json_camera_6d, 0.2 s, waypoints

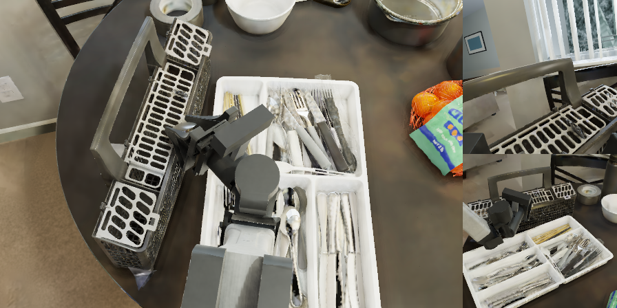R -84 -43 725, -66 -71 26, 72 -49 49, 38. Camera 759, -1 -50 -87
{"arm": {"position": [-0.084, -0.043, 0.725], "rotation": [0.222, -0.507, -0.833, 0.721, -0.490, 0.490], "gripper": 0.038}}

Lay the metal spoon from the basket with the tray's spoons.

{"arm": {"position": [-0.088, -0.051, 0.713], "rotation": [0.222, -0.544, -0.809, 0.852, -0.295, 0.432], "gripper": 0.035}}
